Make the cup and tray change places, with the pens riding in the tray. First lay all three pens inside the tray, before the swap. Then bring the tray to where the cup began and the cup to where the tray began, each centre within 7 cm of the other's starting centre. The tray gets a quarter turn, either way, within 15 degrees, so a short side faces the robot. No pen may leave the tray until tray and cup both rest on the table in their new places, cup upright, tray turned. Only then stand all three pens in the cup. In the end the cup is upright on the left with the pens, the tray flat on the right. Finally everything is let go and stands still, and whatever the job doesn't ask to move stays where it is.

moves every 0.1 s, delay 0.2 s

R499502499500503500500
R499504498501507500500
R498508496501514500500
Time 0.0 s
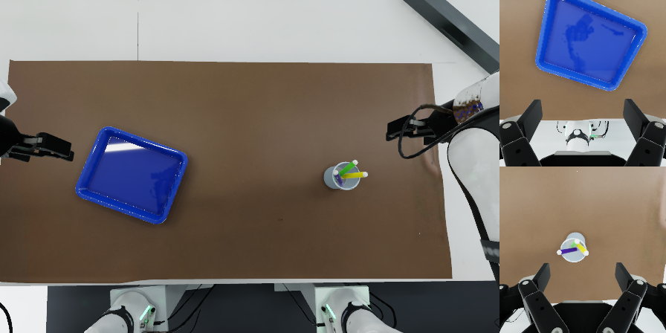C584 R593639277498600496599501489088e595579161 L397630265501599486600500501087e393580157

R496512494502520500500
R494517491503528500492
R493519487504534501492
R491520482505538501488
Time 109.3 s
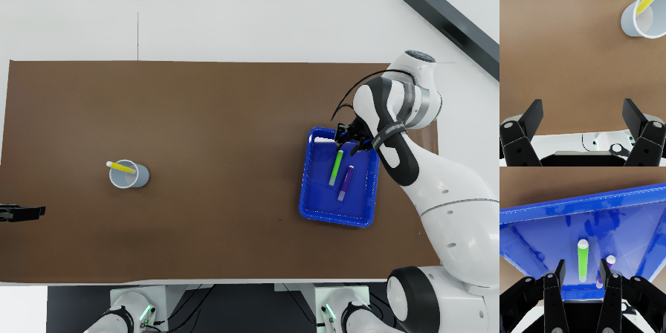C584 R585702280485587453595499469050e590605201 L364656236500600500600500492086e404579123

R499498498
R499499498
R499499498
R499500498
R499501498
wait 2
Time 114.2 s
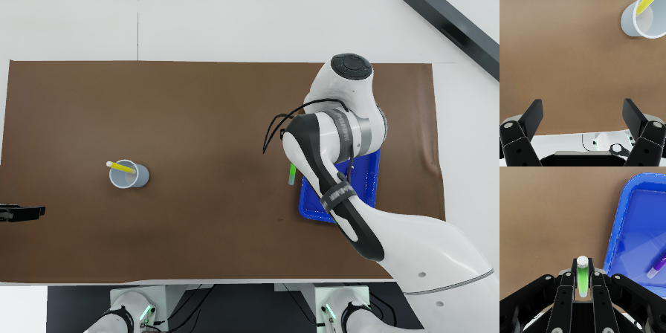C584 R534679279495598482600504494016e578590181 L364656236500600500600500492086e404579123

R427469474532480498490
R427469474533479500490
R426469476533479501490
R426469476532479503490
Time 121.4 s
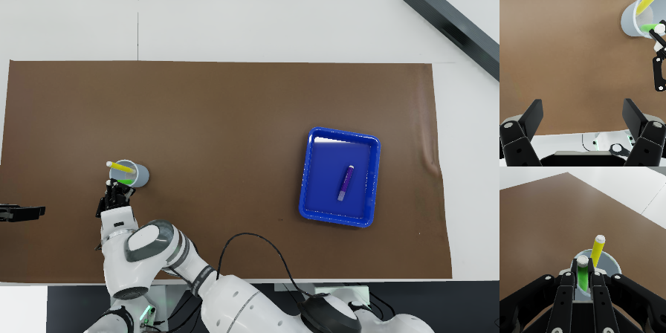C584 R398685254454555569575482564016e531620171 L364656236500600500600500492086e404579123

R499498502
hold
hold
hold
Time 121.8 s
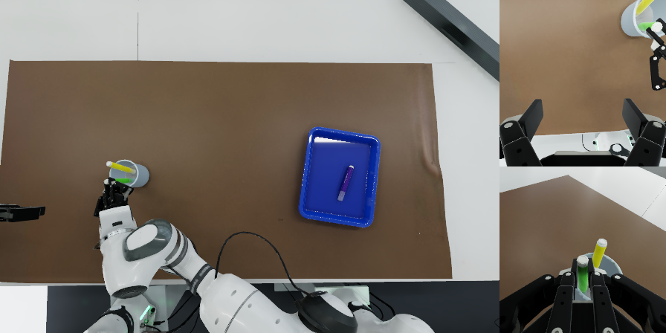C584 R396685255453554570575482564016e531621171 L364656236500600500600500492086e404579123

R502501500
R502501500
R502501500
R502501500
R502501500
R502501500
R502501499
R502501499
R502501499
R502501499
R501501499500500500534
R501500499500500500534
R501499499500500500534
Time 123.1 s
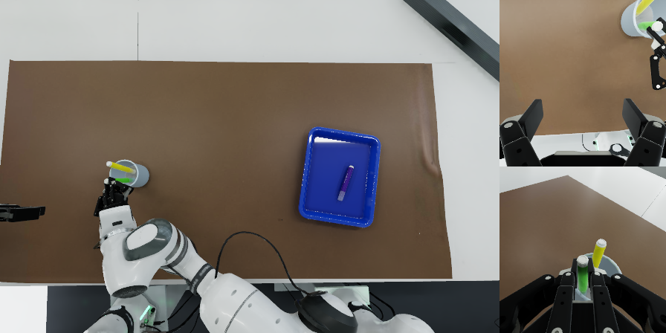C584 R397685255453554570575482564016e531621172 L364656236500600500600500492086e404579123

R501499499500500500525
R501499499500500500513
hold
hold
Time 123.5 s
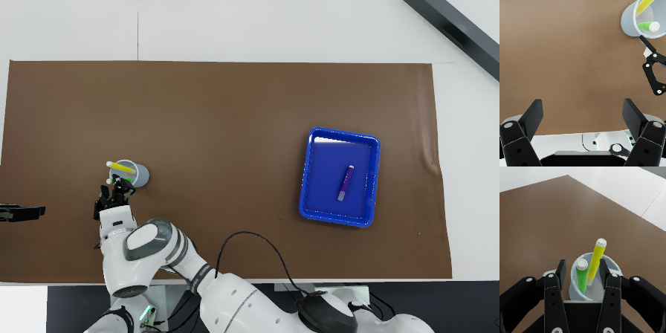C584 R397685255453554570575482564050e531621172 L364656236500600500600500492086e404579123

hold
hold
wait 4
R501490496
R501480492
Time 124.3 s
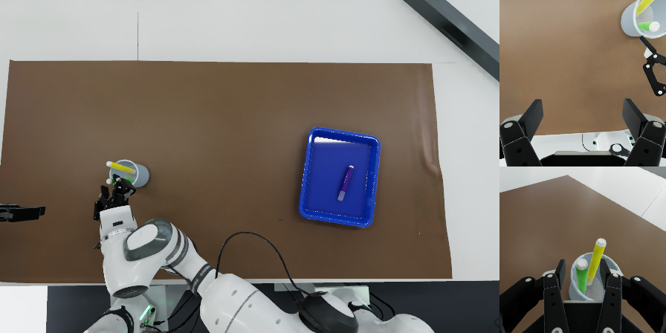C584 R397685255453554570575482564050e531621171 L364656236500600500600500492086e404579123

R503462486496500497500
R505449480491500494500
R519452481488501491500
R531460484487501490500
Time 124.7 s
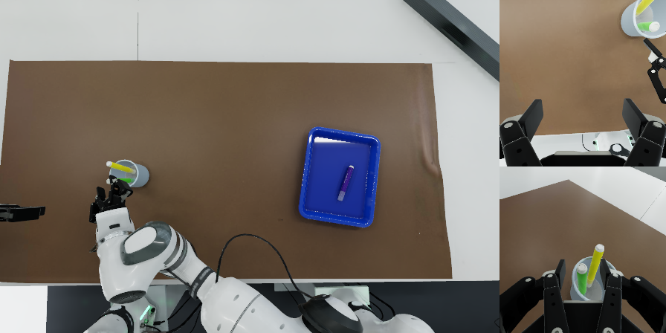C584 R397678254453554570575483564050e533617171 L364656236500600500600500492086e404579123

R553483493487503491500
R571503499486505492500
R587517503484509492500
R597521503482511491500
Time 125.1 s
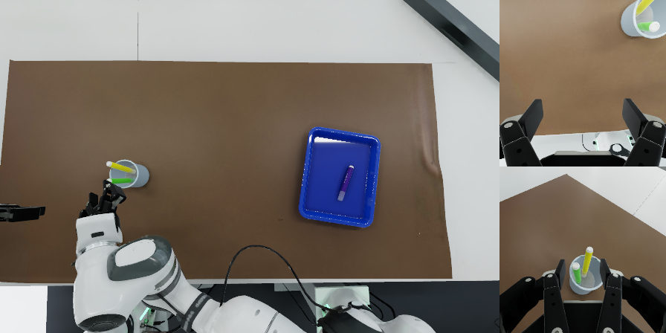C584 R404665250458563565576485563050e540607169 L364656236500600500600500492086e404579123

R601520501479513492500
R602517499478514492500
R601516498476516492500
R599515497475517493500
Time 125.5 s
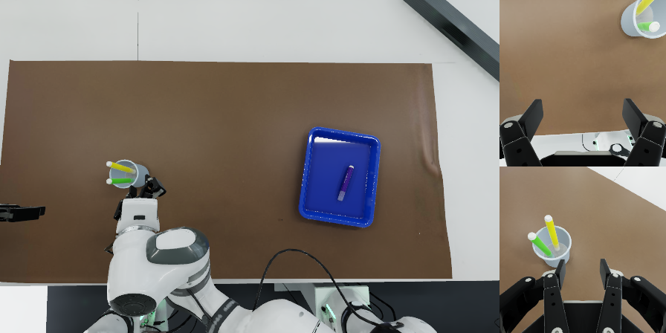C584 R431670254470576558583490555050e553595168 L364656236500600500600500492086e404579123

R596515497474518494500
R593514497473518495500
R591514498473519497500
R588513498472519498500
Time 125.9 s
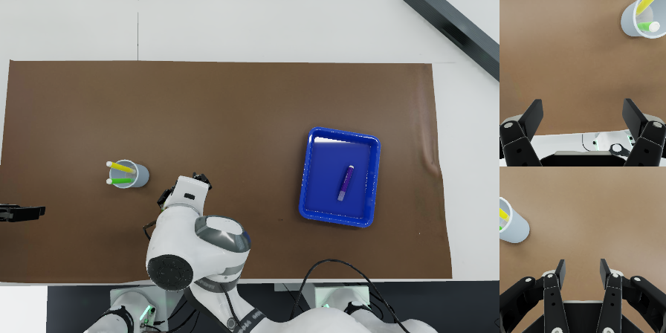C584 R462675257487589543593495537050e565587165 L364656236500600500600500492086e404579123

R586512499472519500500
R584511500472519501500
R583511501473519503500
R581510502473519504500
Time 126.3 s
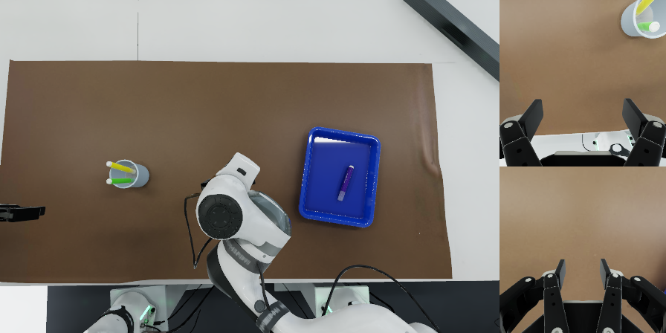C584 R491680258499598520599498515050e574583164 L364656236500600500600500492086e404579123

R579510502474518505500
R577509502475517506500
R575509503476516508500
R573509505478515509500
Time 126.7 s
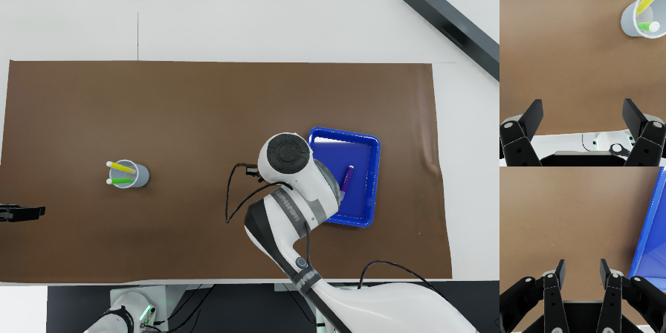C584 R521684260501600495600498491050e580582166 L364656236500600500600500492086e404579123

R572511507480513509500
R571513510482512509500
R567517513486509509500
R564520516489506509500
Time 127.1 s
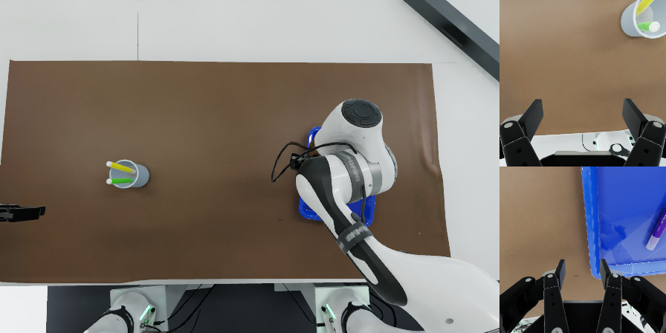C584 R550687260496597474596496471050e585582169 L364656236500600500600500492086e404579123

R556521518492503509500
R550521519494501508500
R540520520496499508500
R533519520497498508500
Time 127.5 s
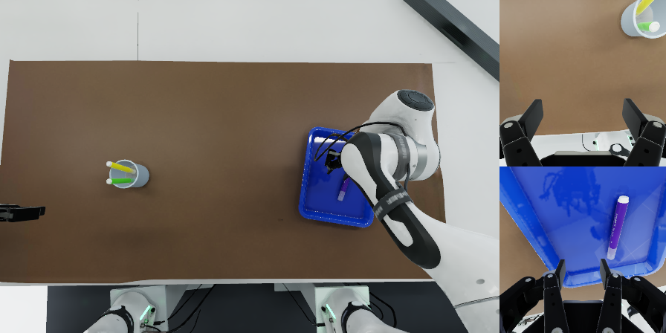C584 R576693260491593465592495462050e590584174 L364656236500600500600500492086e404579123

R524517520498497507500
R519515519499497507500
R512512519500496506500
R508510519501496506500
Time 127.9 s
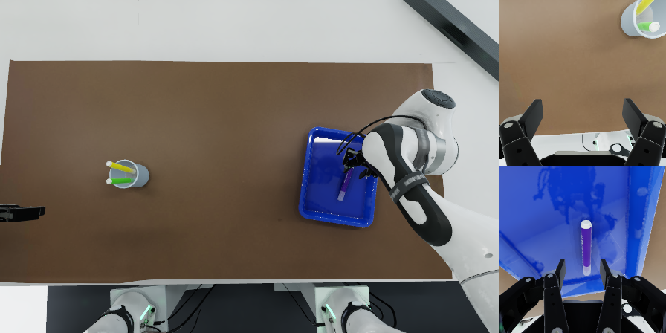C584 R590699261489592462592495460050e593586179 L364656236500600500600500492086e404579123

R501507519501496506500
R496504519501496506500
R493503519502496506500
R491502519502496506500
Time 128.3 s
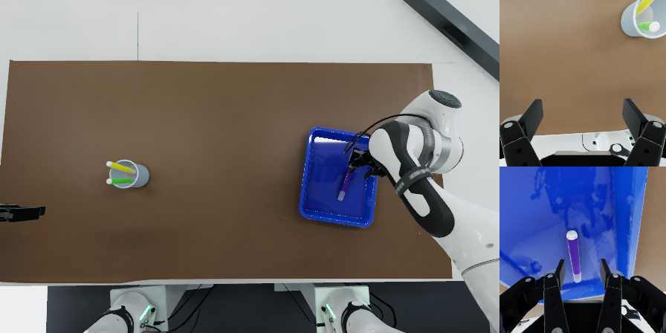C584 R595702261488591461592495460050e594588181 L364656236500600500600500492086e404579123

R491502518502497506500
R491502518502497505500
R492502517501497505500
R494501514501498504500
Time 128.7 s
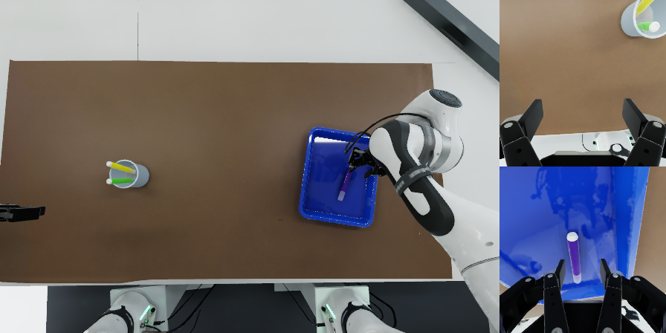C584 R595702262488591461592496461050e594588182 L364656236500600500600500492086e404579123

R496500509
R499498503
R500496498
R501495497
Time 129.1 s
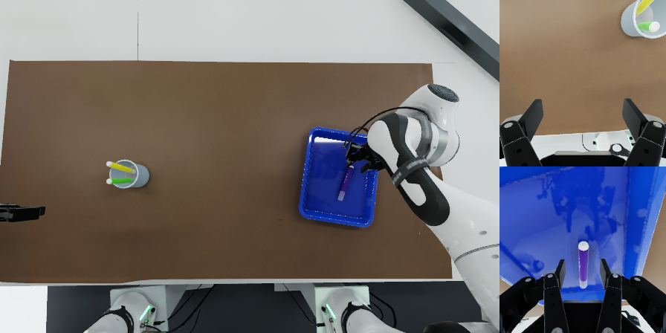C584 R593703267485591462593500463050e593590185 L364656236500600500600500492086e404579123

R500496496
R500497497
R499498497
R499498497
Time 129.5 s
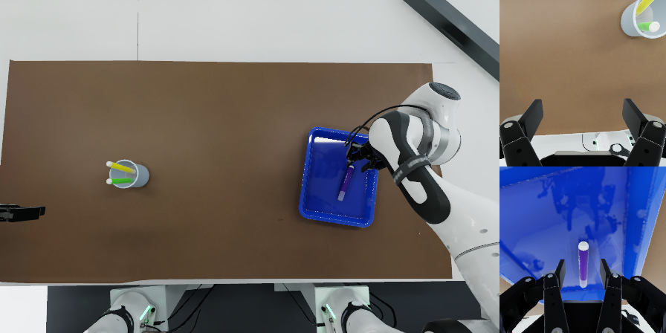C584 R594703267485591462593500463050e593591185 L364656236500600500600500492086e404579123

R499498497
R499498497
R499498497
R500499497
R500500497
R500501497
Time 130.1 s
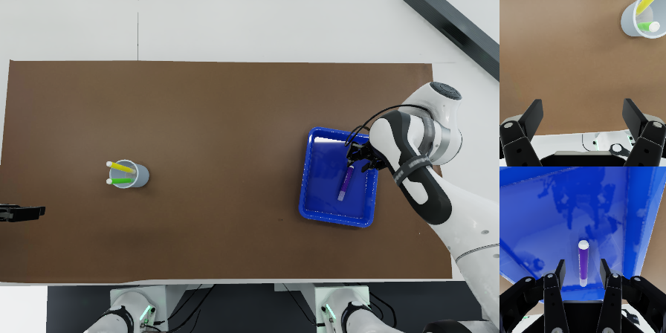C584 R594702267485591462593500463050e593590185 L364656236500600500600500492086e404579123

R500502498
hold
hold
hold
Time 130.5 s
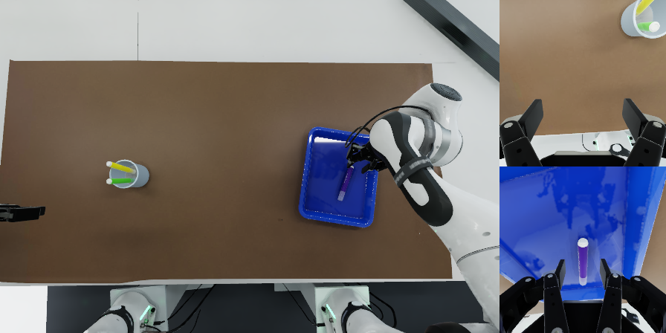C584 R593702266484591461593500463050e593590184 L364656236500600500600500492086e404579123

hold
R500500502
R500508502
R500516501
R500521500
R499525500
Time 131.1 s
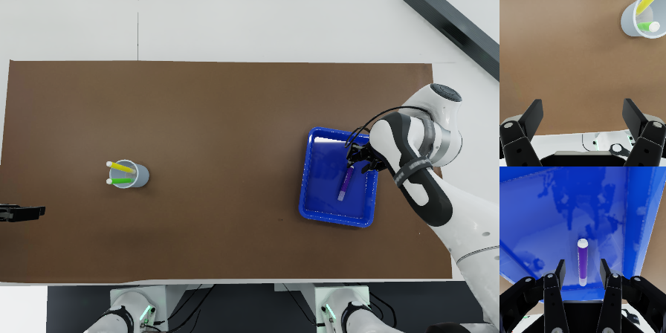C584 R594703266485591462593500463050e593590184 L364656236500600500600500492086e404579123

R498523501
R498521503
R498519504
R497518505
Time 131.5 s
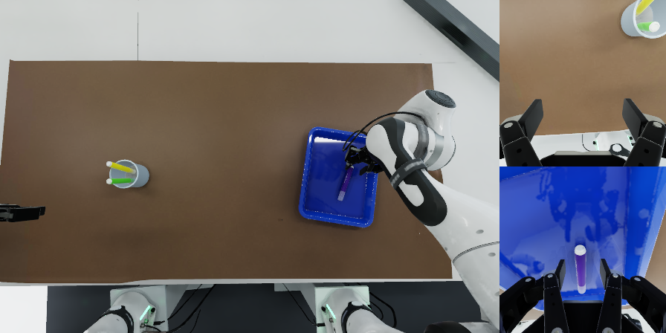C584 R594707265485591463593500462050e593590185 L364656236500600500600500492086e404579123

R497514505
R497511505
R497509505
R497507505
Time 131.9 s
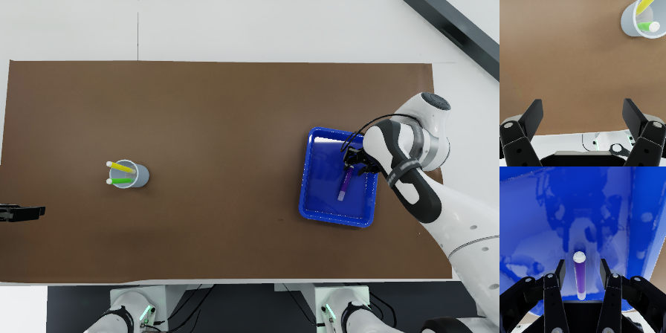C584 R594710265485591462592500462050e593591186 L364656236500600500600500492086e404579123

R498506505500499500460
R499505505500500500460
R500502505500500500460
R500501503499500500466
